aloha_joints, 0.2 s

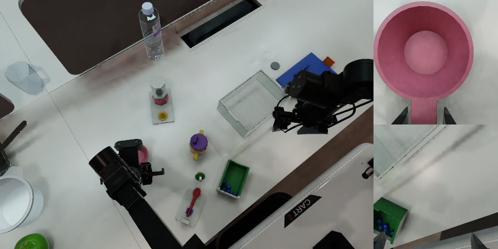R joints 41 92 80 -65 -5 77, 242 -71 135, 6 21 -98, -58 -79 -21, 76. L joints 9 107 72 -37 13 35, 404 331 27, 28 -17 -95, -47 -88 2, 29. Camera 206 291 772, 30 -21 -93, -57 -82 0
[0.156, 1.867, 1.263, -0.647, 0.219, 0.617, 0.33, 0.710, 1.606, 1.399, -1.142, -0.090, 1.350, 0.85]

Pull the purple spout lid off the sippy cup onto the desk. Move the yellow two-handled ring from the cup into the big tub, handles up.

[0.152, 1.710, 1.185, -0.645, 0.285, 0.614, 0.33, 0.730, 1.672, 1.434, -1.027, -0.110, 1.058, 0.84]
